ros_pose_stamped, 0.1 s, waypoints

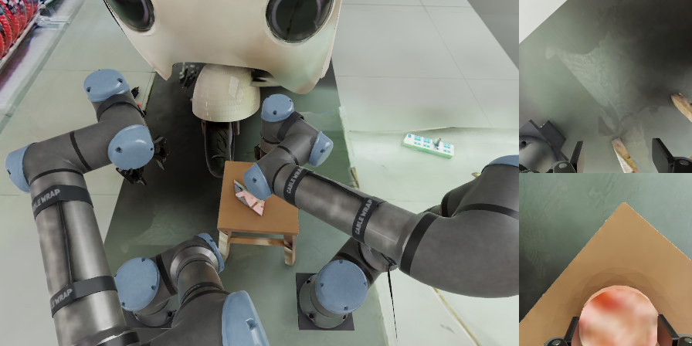R 352 -84 295, 0 0 -100, -77 -64 0, 69. L 275 249 416, 0 0 -100, 78 -62 0, 63. Camera -155 -35 1100, 54 -1 -84, 1 -100 2
right_pose: {position: {x: 0.3517, y: -0.0840, z: 0.2951}, orientation: {x: -0.904, y: 0.427, z: 0.000, w: 0.000}}
right_gripper: {position: 0.0690}
left_pose: {position: {x: 0.2754, y: 0.2493, z: 0.4163}, orientation: {x: 0.901, y: 0.435, z: -0.001, w: 0.001}}
left_gripper: {position: 0.0635}

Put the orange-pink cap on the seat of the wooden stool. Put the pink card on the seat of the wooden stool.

right_pose: {position: {x: 0.3501, y: -0.0843, z: 0.2909}, orientation: {x: -0.905, y: 0.426, z: 0.001, w: -0.001}}
right_gripper: {position: 0.0876}
left_pose: {position: {x: 0.2748, y: 0.2509, z: 0.4185}, orientation: {x: 0.901, y: 0.435, z: -0.001, w: 0.000}}
left_gripper: {position: 0.0640}
